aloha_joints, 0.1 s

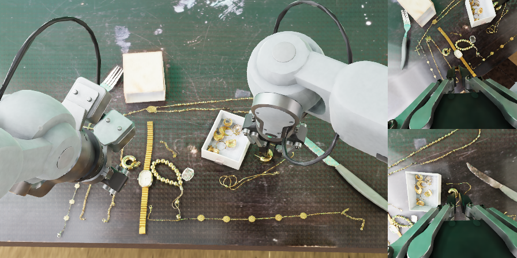R joints 15 63 -57 76 155 -14 80, 591 -109 14, 15 -8 -99, -41 -91 1, 13. L joints -59 -62 121 -96 -121 25 0, 546 134 55, 26 -22 -94, -64 -77 0, 9. Camera 106 69 885, 53 -6 -85, -11 -99 0
[-1.034, -1.088, 2.111, -1.680, -2.120, 0.430, 0.000, 0.09, 0.258, 1.106, -1.000, 1.318, 2.707, -0.247, 1.392, 0.13]

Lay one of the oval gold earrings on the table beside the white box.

[-1.034, -1.088, 2.111, -1.680, -2.120, 0.430, 0.000, 0.02, 0.296, 1.119, -0.964, 1.303, 2.771, -0.252, 1.427, 0.26]
